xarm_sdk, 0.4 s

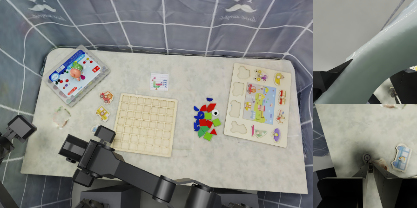R 195 260 37, 16 38 -91, 92 -38 0, 7. L 209 465 167, 23 26 -94, 75 -67 0, 60. Camera 123 18 851, 30 3 -95, 1 -100 -3
right.set_servo_cartesian([195.3, 259.9, 36.9, -179.8, -24.4, 67.4])
right.set_gripper_position(70)
left.set_servo_cartesian([209.3, 464.8, 166.6, 179.8, -20.2, 48.3])
left.set_gripper_position(591)

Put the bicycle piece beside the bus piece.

right.set_servo_cartesian([194.7, 259.1, 22.3, -179.9, -24.4, 67.5])
right.set_gripper_position(0)
left.set_servo_cartesian([209.2, 464.8, 166.5, 179.8, -20.2, 48.3])
left.set_gripper_position(594)
